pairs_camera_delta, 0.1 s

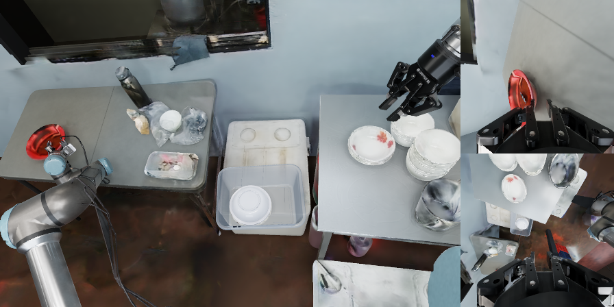R 364 -97 722, -38 60 71, 22 80 -56, 32. L -820 8 1519, -42 -13 90, 56 74 37, 31. Camera 1072, -16 -54 -83

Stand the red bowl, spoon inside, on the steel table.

R: position x=+0 y=+0 z=+0 rotation rx=+0.1 ry=+0.1 rz=+0.1 grip=-1 | L: position x=-1 y=-11 z=-1 rotation rx=-1.1 ry=-1.4 rz=-4.2 grip=-1
